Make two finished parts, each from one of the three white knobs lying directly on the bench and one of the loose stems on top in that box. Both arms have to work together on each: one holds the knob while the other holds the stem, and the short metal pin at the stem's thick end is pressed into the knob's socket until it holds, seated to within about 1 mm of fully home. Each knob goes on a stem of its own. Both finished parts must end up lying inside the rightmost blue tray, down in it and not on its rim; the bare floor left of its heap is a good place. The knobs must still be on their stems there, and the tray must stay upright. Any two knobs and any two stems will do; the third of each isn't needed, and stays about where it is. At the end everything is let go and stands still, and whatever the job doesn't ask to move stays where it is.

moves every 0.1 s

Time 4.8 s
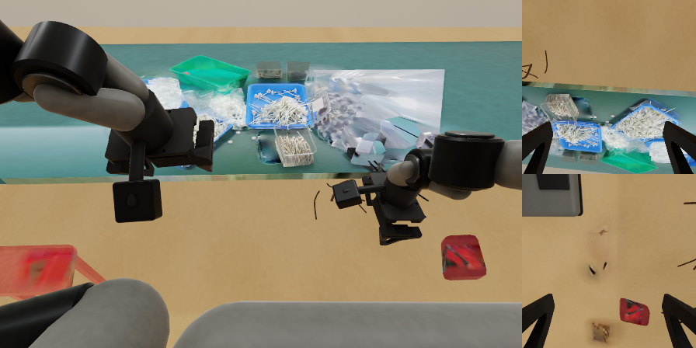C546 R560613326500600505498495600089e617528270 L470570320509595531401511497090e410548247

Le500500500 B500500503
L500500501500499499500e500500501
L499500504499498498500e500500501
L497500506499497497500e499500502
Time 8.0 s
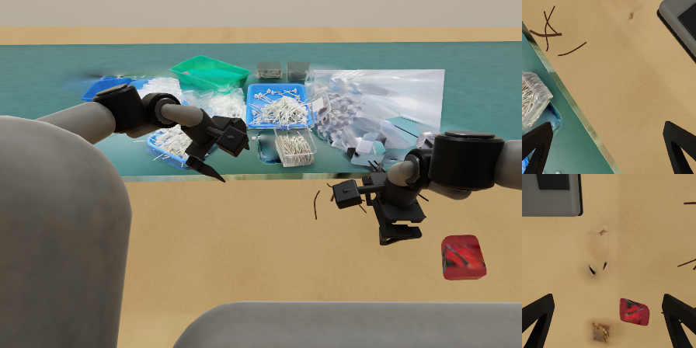C546 R560613326500600505498495600089e617528271 L487602354549587505445536424090e417545275

L516522493498501507500e509488512
L513523491498501509500e510487512
L509522490499501510500e510486511
L506521489500502510500e509486509
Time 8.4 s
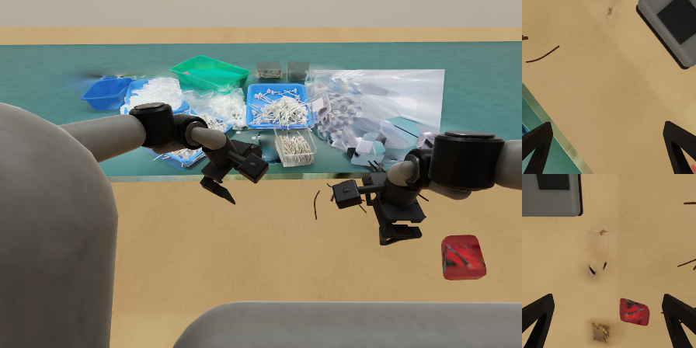C546 R560613326500600505498495600089e617528271 L492614348538593499440523424090e421541279

L500521490501503510500e509486508
L496520490502503510500e509486507
L493519490502502511500e508486506
L491517491502502511500e508487505
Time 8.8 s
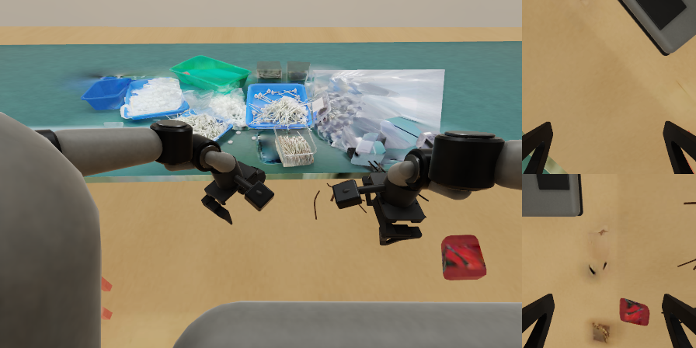C546 R560613326500600505498495600089e617528270 L490624340523597496434513426090e424536282

L489515493503503510500e508488505
L486513494503503509500e507488503
L485510496503502509500e506489503
L485508497503502509500e506490502
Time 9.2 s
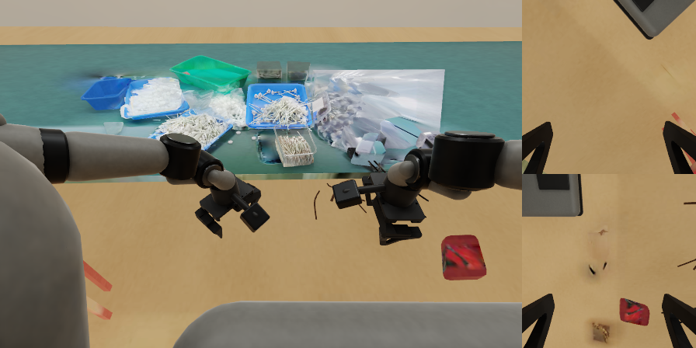C546 R560613326500600505498495600089e617528270 L485631335510599496430504429090e427531283

L487507498503502507500e505491502
L488505499503502506500e504492501
L490503501503502505500e503494501
L493501503503501503500e502495501
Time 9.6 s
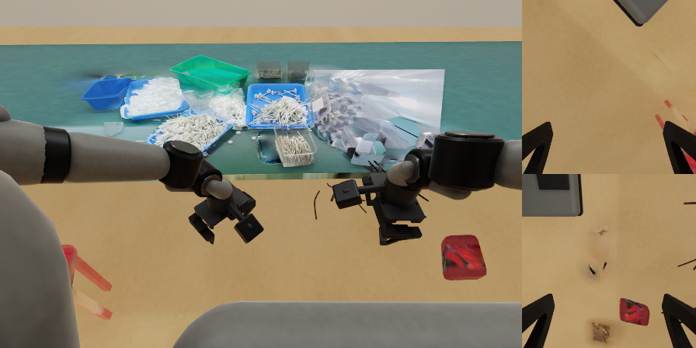C546 R560613326500600505498495600089e617528270 L480634333502600497428499431090e428529284

L495500503502500502500e501497500
L497499503e501498500
L499499503
L499499503
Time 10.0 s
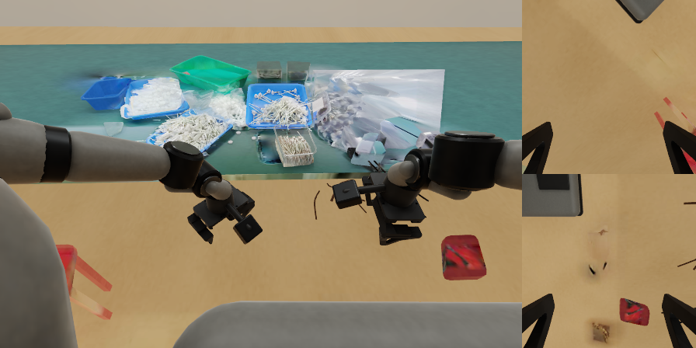C546 R560613326500600505498495600089e617528271 L480634333501600498428499431090e429528284

L499499502
L499499502
L499499502
L499499502
L499499502
L499499502
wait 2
B505500500
B510500500
B515501500
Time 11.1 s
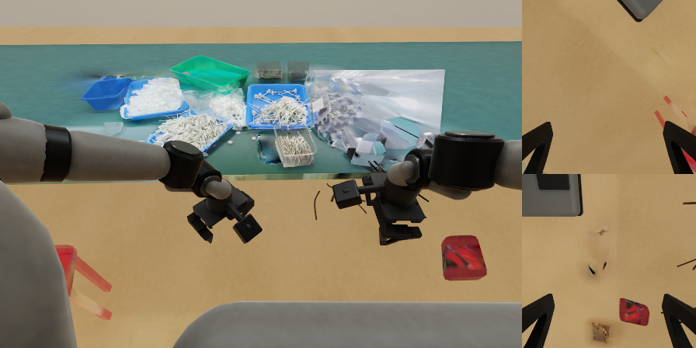C546 R559613326500600505498495600089e615528270 L478634334500600498428499431090e427528285

B518501500
B519501499
B519501499
B519502500
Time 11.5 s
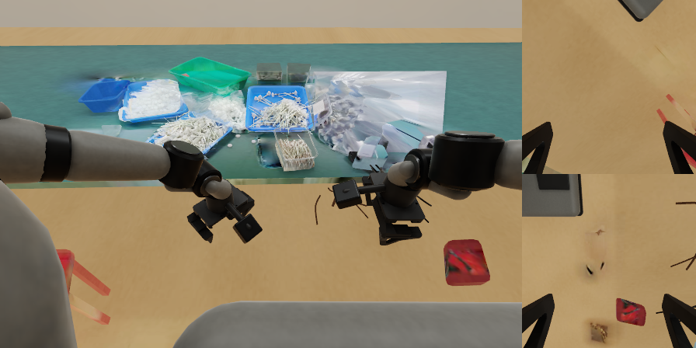C546 R561614326500600505500495600089e616529269 L480635335500600498427499432090e428529286

B520502500
B520502500
B520502500
B519502500
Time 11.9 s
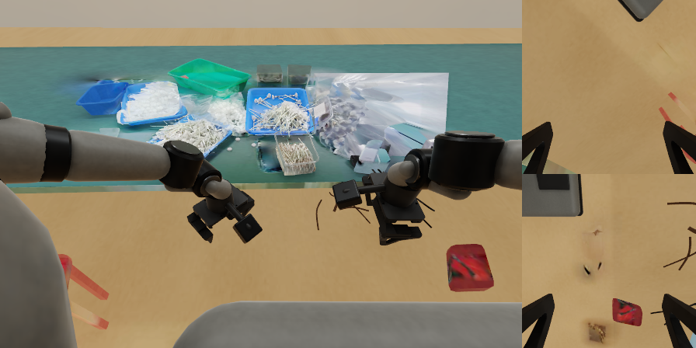C546 R560614325500600505499495600089e615529269 L479635335500600498427499432090e427529286

B519502500
B519502500
B519502500
B519502500
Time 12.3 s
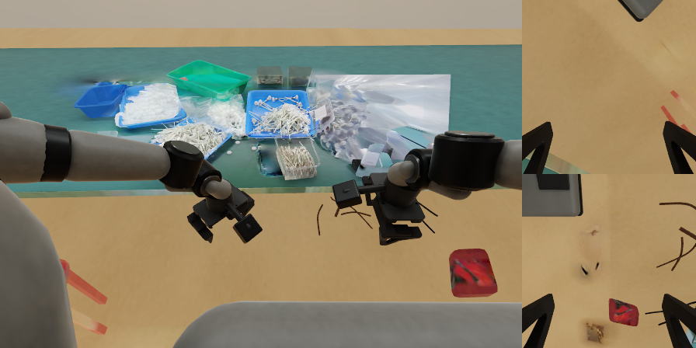C546 R555612328500600505499495600089e610527272 L474633337500600498427499432090e423527288

B519502499
B519502500
B519503500
B520503500
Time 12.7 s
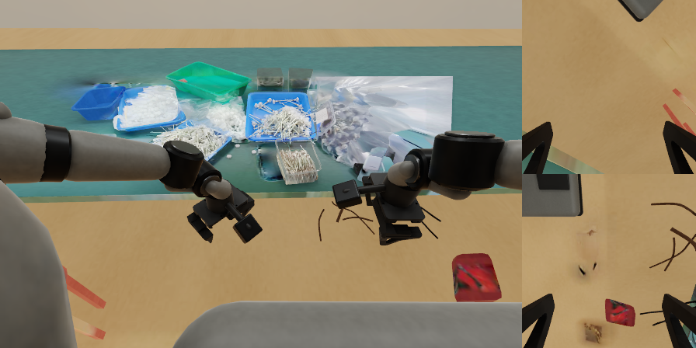C546 R557615324500600505498495600089e613530268 L475636332500600498428499431090e425530283

B520503499
B520502500
B519502500
B519502500
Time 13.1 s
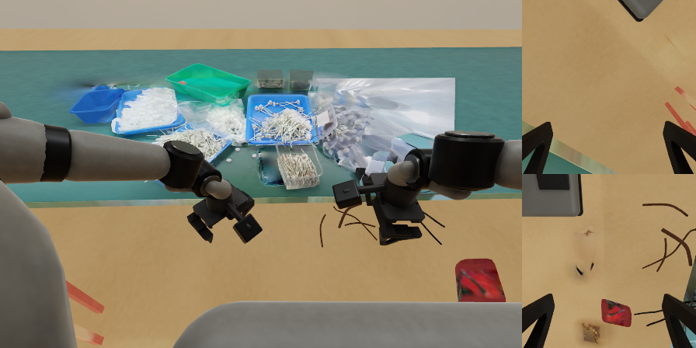C547 R563614319500600505499495600089e619529263 L482635329500600498427499432090e431529280

B519502500
B519502500
B519502500
B519502500
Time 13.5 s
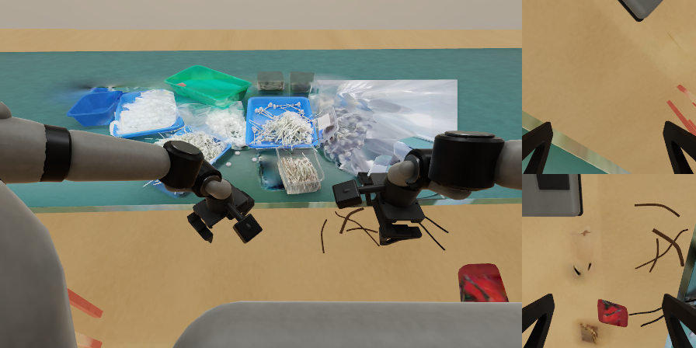C545 R560614329500600505499495600089e616529274 L479635338500600498427499431090e428529289

B519502500
B519502499
B520502499
B520503500
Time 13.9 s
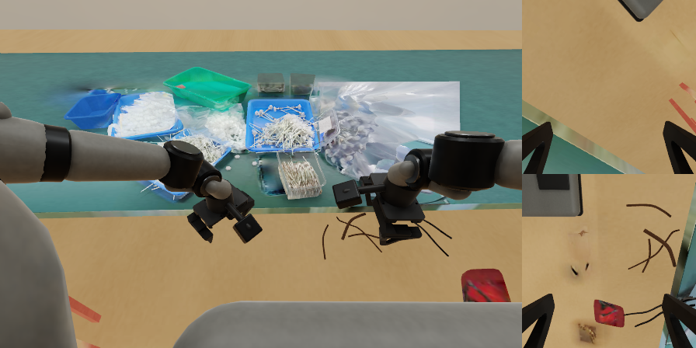C545 R560614324500600505499495600089e615528267 L479634333500600498427499432090e428528284

B520503500
B520503500
B519502500
B519502500
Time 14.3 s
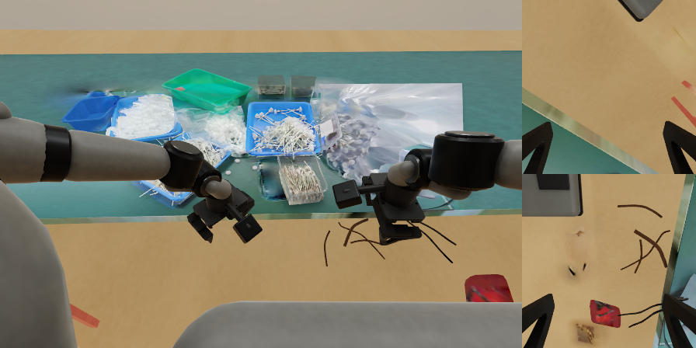C546 R560615325500600505500495600089e615529269 L479635335500600498427499432090e427529286

B519502500
B519502500
B519502500
B519502500
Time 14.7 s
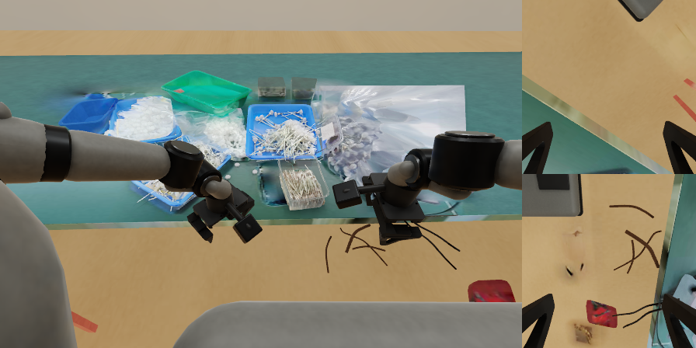C545 R561612327500600505500495600089e616527271 L480633336500600498427499432090e429527287

B519502499
B519502499
B519502500
B519503500
